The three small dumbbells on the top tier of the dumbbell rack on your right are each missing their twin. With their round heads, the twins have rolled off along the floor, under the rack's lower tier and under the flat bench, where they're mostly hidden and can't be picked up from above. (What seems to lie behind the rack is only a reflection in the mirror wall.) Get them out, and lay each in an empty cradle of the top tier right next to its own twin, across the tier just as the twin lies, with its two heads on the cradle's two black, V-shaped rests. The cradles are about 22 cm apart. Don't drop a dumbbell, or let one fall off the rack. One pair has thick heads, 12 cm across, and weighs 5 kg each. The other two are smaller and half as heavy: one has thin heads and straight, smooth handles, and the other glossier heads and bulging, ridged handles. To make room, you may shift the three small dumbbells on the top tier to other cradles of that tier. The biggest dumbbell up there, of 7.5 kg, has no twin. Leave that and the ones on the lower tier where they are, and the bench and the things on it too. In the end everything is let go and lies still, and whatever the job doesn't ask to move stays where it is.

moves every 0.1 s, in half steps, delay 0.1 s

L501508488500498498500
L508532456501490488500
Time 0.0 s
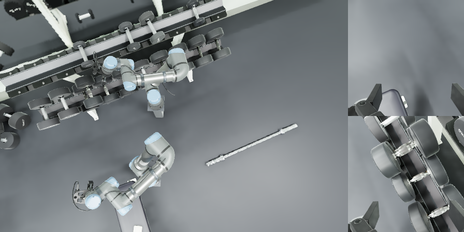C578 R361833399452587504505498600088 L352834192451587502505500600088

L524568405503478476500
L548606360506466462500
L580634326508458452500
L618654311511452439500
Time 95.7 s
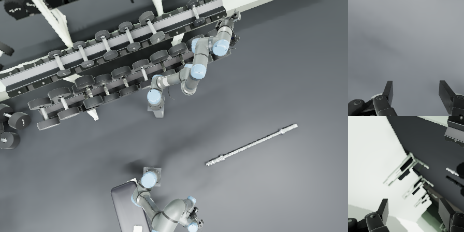C578 R584734455529532590423564502066 L544969125510598514440517422062

R524554493497500518500
R510524498498500508500
R506506498
hold
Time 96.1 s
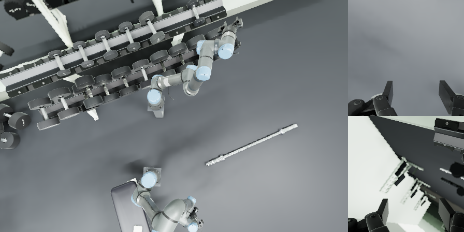C578 R587741454527536589418557501066 L544969125510598514440517422062

hold
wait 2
R514512499500500504500
R558544499497502514500
R620598499491506528500
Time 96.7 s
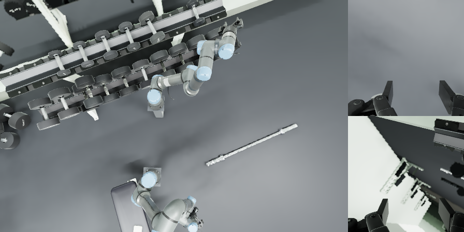C578 R590743454526537589417555501066 L544969125510598514440517422062

R680658504488510543500
R715716513484514553500
R645654512490510538500
R649686521486512541500
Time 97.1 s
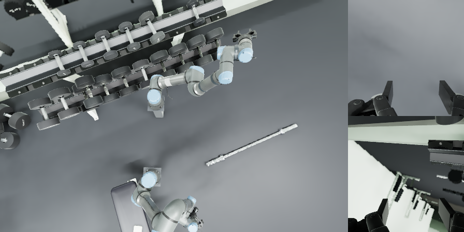C578 R623775455520551584405530504066 L544969125510598514440517422062

R666738533482516545500
R642710532484514539500
R624722537482516537500
R622758545480518539500
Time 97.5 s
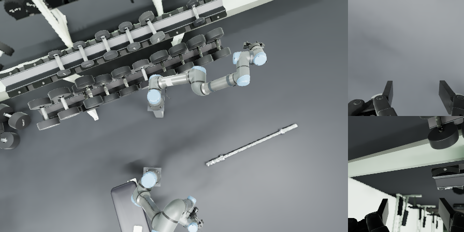C578 R646808460514562577401510510066 L544969125510598514440517422062

R602726542482516535500
R576710537483514529500
R564710537483516527500
R564738547481518529500
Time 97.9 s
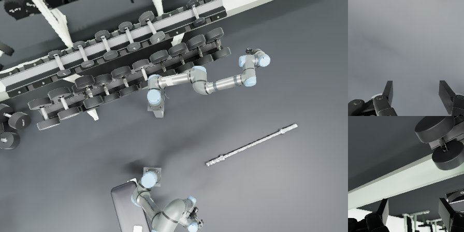C578 R665853468507574567403490521066 L544969125510598514440517422062

R535658530487512519500
R513572513494504508500
R504522504
R500506502
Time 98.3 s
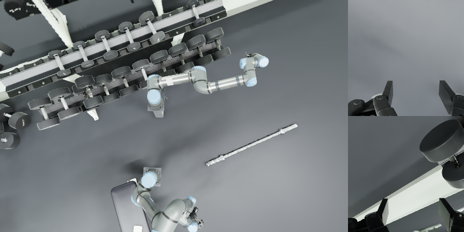C578 R669872471505578562405484527066 L544969125510598514440517422062

R500504500
hold
R500504500
R502506500
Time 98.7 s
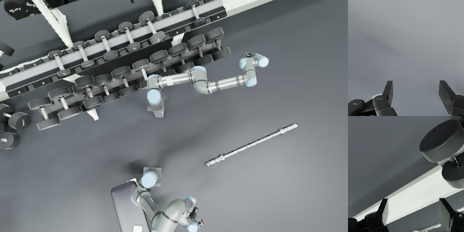C578 R669872471505578562405484527066 L544969125510598514440517422062

R502506500
R500502500
hold
R502506498500500502500
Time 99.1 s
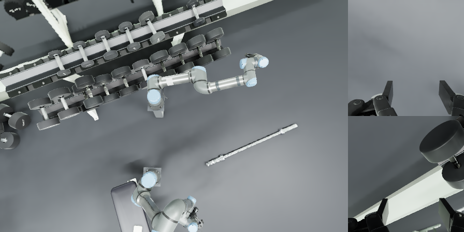C578 R669872471504578562405484527066 L544969125510598514440517422062

R512536489502502506500
R523574477505504512500
R532612461507508518500
R534658446507510526500
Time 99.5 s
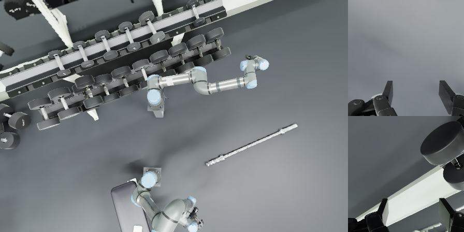C578 R672884468501577564407477529066 L544969125510598514440517422062

R531684435509512528500
R523720425511514534500
R508742416516518535500
R486760409518520539500
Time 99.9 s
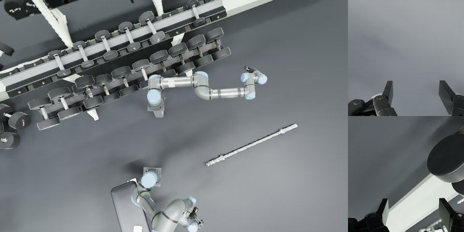C578 R677920454492572569416458534066 L544969125510598514440517422062

R456768404518522541500
R434770403520524541500
R402766412520526543500
R376754421522528543500
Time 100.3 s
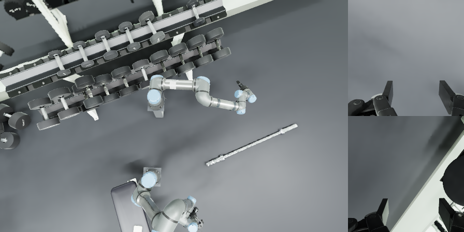C578 R666969437486560579435434538066 L544969125510598514440517422062

R353734432522528543500
R335714445524528541500
R324686460522526539500
R321656476522526537500
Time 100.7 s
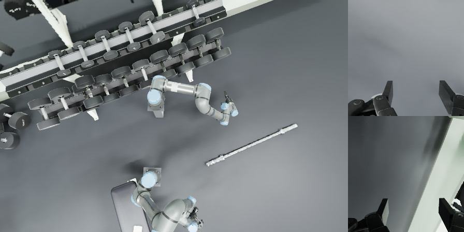C578 R637999426487544589462415537066 L544969125510598514440517422062

R321628488520526535500
R332600497519526533500
R346574505517522529500
R366552512515518523500
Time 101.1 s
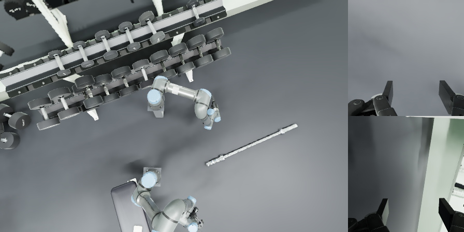C578 R606999425494531595486406530066 L544969125510598514440517422062

R392536513513516519500
R420524511511512514500
R450514508506508510500
R478506505
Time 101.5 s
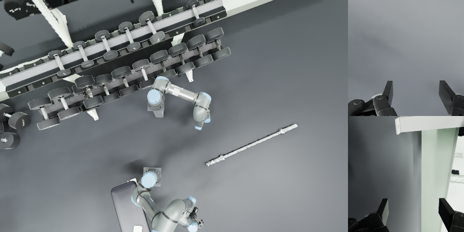C578 R591999427499524597497403524066 L544969125510598514440517422062

R492504502
hold
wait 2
R492502510500498502500
R474504539496492502500
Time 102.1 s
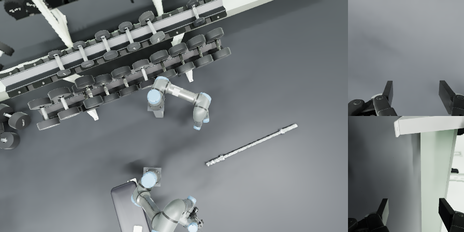C578 R590999427499524597498403524066 L544969125510598514440517422062

R445508580490482504500
R413510616484472507500
R390510639478464509500
R364510650472460507500
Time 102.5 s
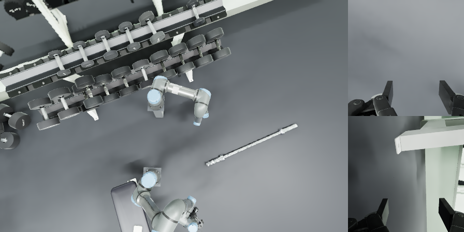C578 R576999446483532593498405532066 L544969125510598514440517422062

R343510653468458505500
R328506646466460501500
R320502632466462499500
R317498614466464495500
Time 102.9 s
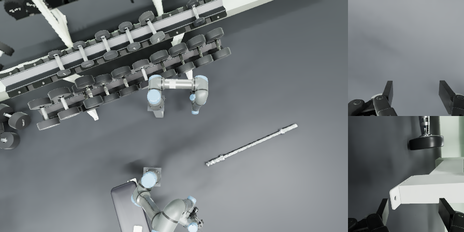C578 R545999473460549577489414549066 L544969125510598514440517422062

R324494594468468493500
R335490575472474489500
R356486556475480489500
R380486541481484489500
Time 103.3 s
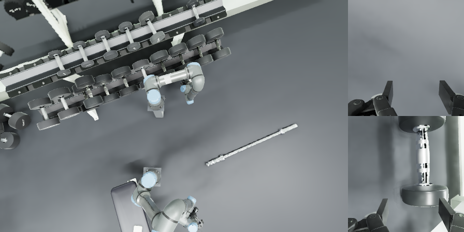C578 R514999487451565559475425562066 L544969125510598514440517422062

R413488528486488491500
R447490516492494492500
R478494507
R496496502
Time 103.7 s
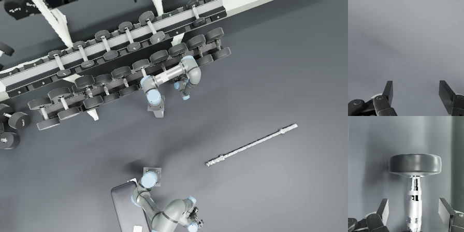C578 R502999491452571552468431565066 L544969125510598514440517422062

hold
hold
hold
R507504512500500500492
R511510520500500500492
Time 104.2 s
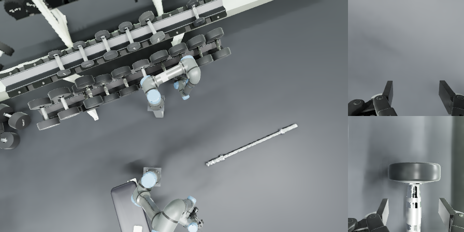C578 R502999491452571552468431565066 L544969125510598514440517422062

R513516527500502500492
R509518526
R507518528
R507516526
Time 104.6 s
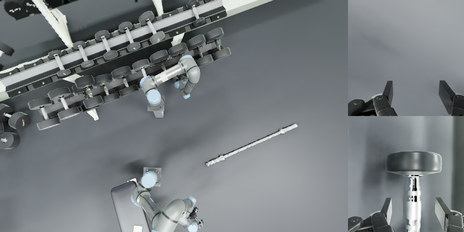C578 R505999497452571552469431565058 L544969125510598514440517422062

R507516524
R509518524500502502500
R509518526
R509518526
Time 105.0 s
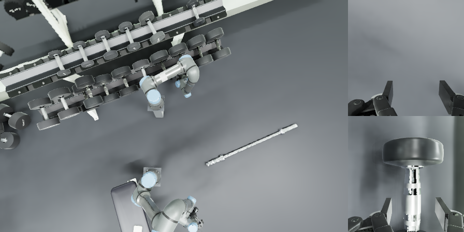C578 R507999501452571552469431565058 L544969125510598514440517422062

R509518526500502500500
R507518524
R497520522500502500494
R489522519500500500494
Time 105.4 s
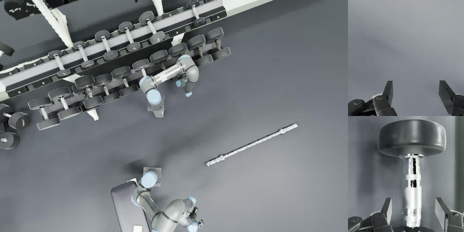C578 R508999506453571553470431566058 L544969125510598514440517422062

R483524517500500500494
R483524517
R481524517
R481526517
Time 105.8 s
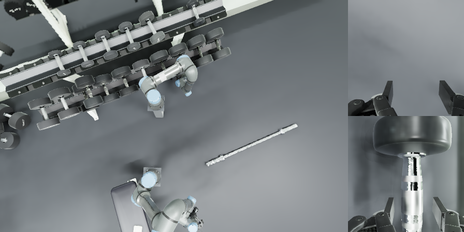C578 R506999509453571553470431566052 L544969125510598514440517422062

R483526517
R488516511
R488516511500500502494
R488518511500500502494
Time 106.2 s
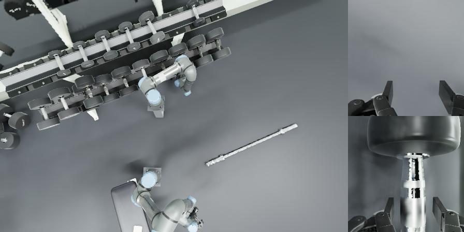C578 R504999511453571553470431566052 L544969125510598514440517422062

R488518509500500500494
R492508502500500500491
R496502500500500500491
R496500498500500502480
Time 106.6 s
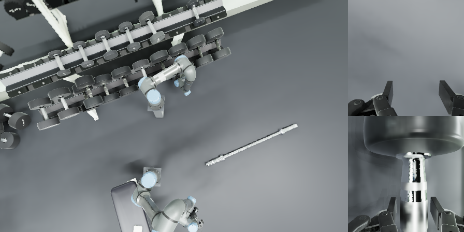C578 R502999512453571553470431566038 L544969125510598514440517422062

R498498498500500500488
R498498498500500500463
R498496500500500500471
R500494502500500500471
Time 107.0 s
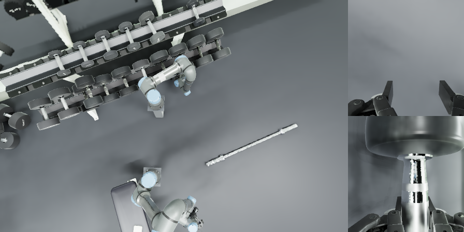C578 R502999512453571553470431566030 L544969125510598514440517422062

R500492502502500500471
R500484504
R502476506
R502468496
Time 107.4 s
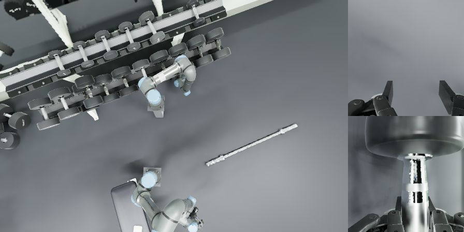C578 R501999511453571553470431566030 L544969125510598514440517422062

R501466486
R497466476
R497468476
R499478486
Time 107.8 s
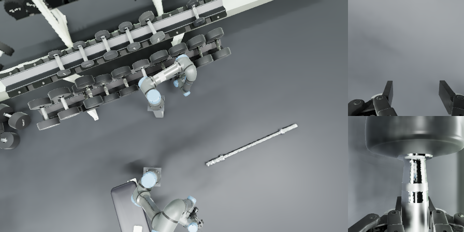C578 R500999507453571553470431566030 L544969125510598514440517422062

R504488498
R506496506
R504496506
R504496504
R502496504
R502496504
R502496504
R504484498
R506470492504500502490
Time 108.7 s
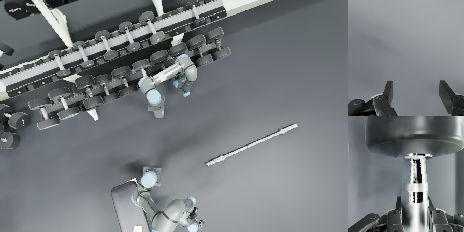C578 R500999506453571553470431566030 L544969125510598514440517422062

R511456472506502504490
R516450455510504506490
R521444433512506507490
R527440425514506509490
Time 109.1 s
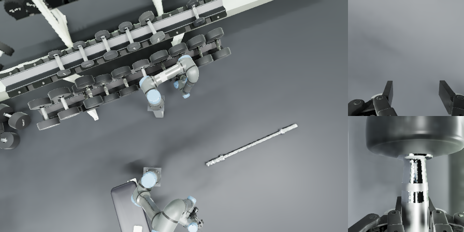C578 R503999498452567557473427563030 L544969125510598514440517422062

R532434411512508509490
R536430406512508507490
R540424404510510506490
R542424406510510506490
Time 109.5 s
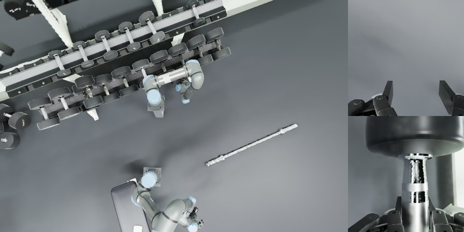C578 R508999481451559564481421558030 L544969125510598514440517422062

R546420408504512504490
R546420412502514504490
R548414418498516502490
R551412422496516502490
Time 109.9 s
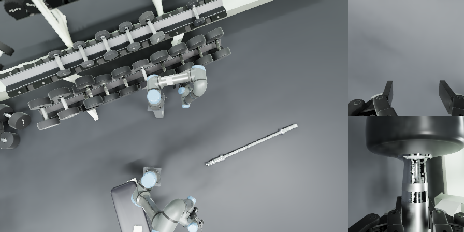C578 R517999464456557569488420558030 L544969125510598514440517422062

R553406428490516498490
R555404434486518499490
R553400442484520499490
R556398446482520499490
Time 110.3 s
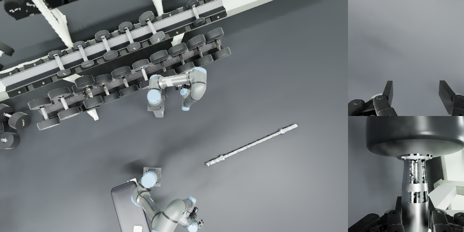C578 R527992452464563569494425566030 L544969125510598514440517422062

R556394452480520499490
R556392456478520501490
R554388464476522501490
R553388468474522501490
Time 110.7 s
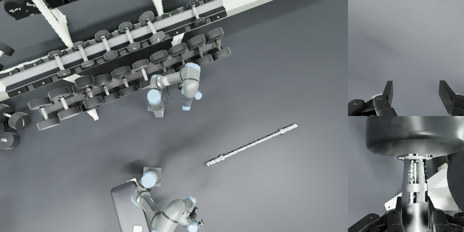C578 R537973443472572563503435576030 L544969125510598514440517422062

R551384476474522503490
R549382480474522503490
R548378490474522505490
R544378496474524505490
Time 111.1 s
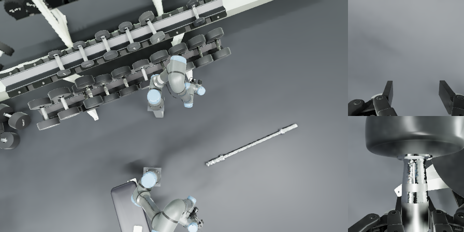C578 R545952439478582554516449584030 L544969125510598514440517422062

R536376510476524507490
R531376517476526507490
R519376533480524509490
R512378542482526509490
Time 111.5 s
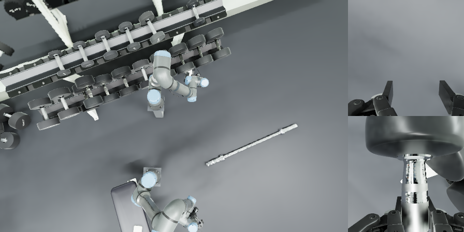C578 R550930442481588544532463587030 L544969125510598514440517422062

R497382558488524509490
R489388567490526508490
R477396577494524508490
R474400583494524506490
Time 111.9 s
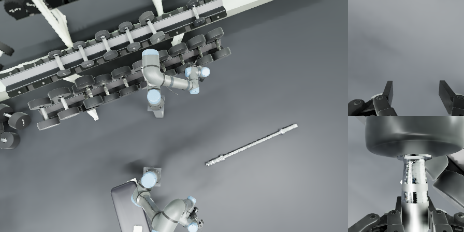C578 R548910453482590541548472583030 L544969125510598514440517422062

R468408587496522506490
R466410590498522506490
R460416592498520506490
R458414596498520504490
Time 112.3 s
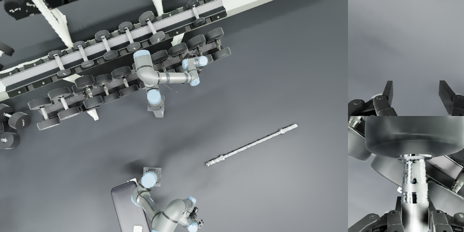C578 R541894469484590541561477576030 L544969125510598514440517422062

R456418598498520504490
R458420596500520506490
R456422596500518506490
R454422598500518506490
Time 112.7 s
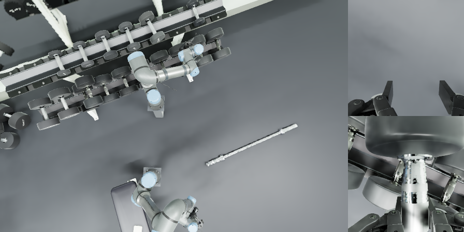C578 R533880486485590542570480568030 L544969125510598514440517422062

R452424600498518506490
R454426598498520506490
R454426598500518506490
R452428598500518506490
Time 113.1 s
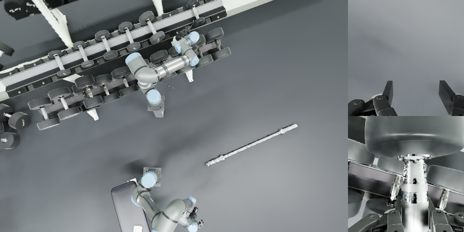C578 R524868504486590542579484559030 L544969125510598514440517422062

R452428600500518506490
R452428600500518506490
R452428598500518508490
R452426600500518508490
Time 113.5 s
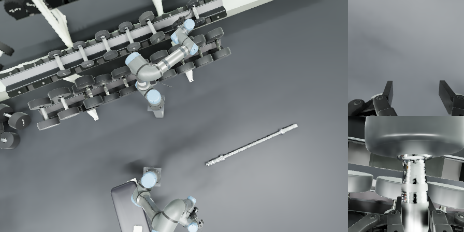C578 R515855522487589543586488550030 L544969125510598514440517422062

R454432592500516508490
R460436586502514506490
R467448570502512504490
R473456559502510504490
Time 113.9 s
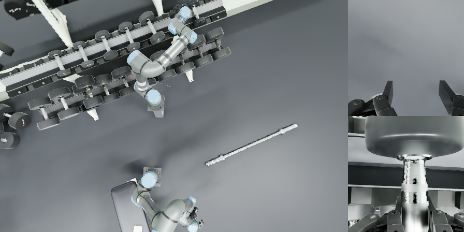C578 R507844538487589545591493541030 L544969125510598514440517422062

R480468541500508502490
R485472533502506502490
R493482518
R498488510
